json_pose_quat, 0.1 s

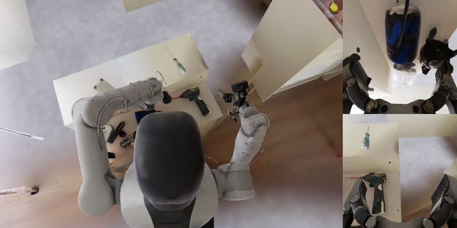R 454 -344 270, 93 25 -27, 26 -97 -2, 120. L 402 98 135, -7 22 -97, -97 -26 1, 120. Camera 43 -19 1200, 29 -2 -96, -8 -100 -1
{"right": {"position": [0.454, -0.344, 0.270], "rotation": [0.085, -0.792, -0.098, -0.597], "gripper": 0.120}, "left": {"position": [0.402, 0.098, 0.135], "rotation": [0.067, -0.789, 0.604, 0.094], "gripper": 0.120}}

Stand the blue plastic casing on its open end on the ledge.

{"left": {"position": [0.402, 0.094, 0.131], "rotation": [0.066, -0.785, 0.607, 0.099]}}
